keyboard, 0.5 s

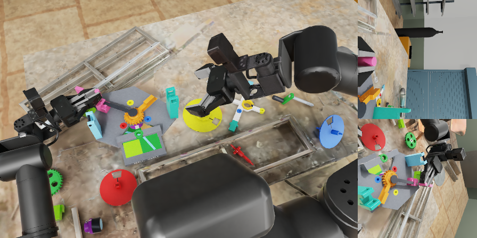R 24 550 410, -80 57 18, 22 0 98, 106. L -260 657 483, 78 1 62, 62 1 -78, 14. Camera 877, 0 86 52, 100 0 0

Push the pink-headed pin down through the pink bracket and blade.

L> f3 x14
